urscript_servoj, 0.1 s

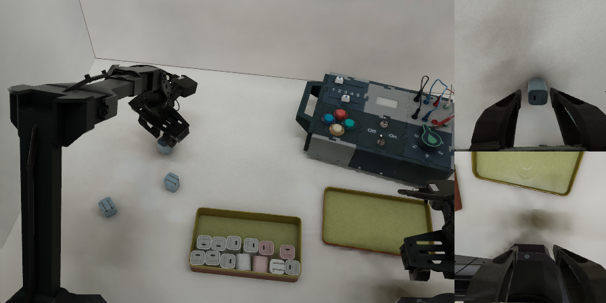R joints -2 -41 71 -1 59 -1, 105 -297 143, 0 0 -100, 1 -100 0, 52. L joints -12 38 -1 0 51 27, 463 198 37, 1 0 -100, -64 -77 -1, 43. Camera -110 44 820, 57 0 -82, 0 -100 0
servoj([-0.0389, -0.7189, 1.2343, -0.0178, 1.0354, -0.0242]) # right
rq_move(56) # right
servoj([-0.2148, 0.6661, -0.0175, 0.0001, 0.8970, 0.4633]) # left
rq_move(93) # left

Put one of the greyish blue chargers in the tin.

rq_move(57) # right
servoj([-0.2168, 0.6648, -0.0032, -0.0014, 0.8967, 0.4626]) # left
rq_move(97) # left
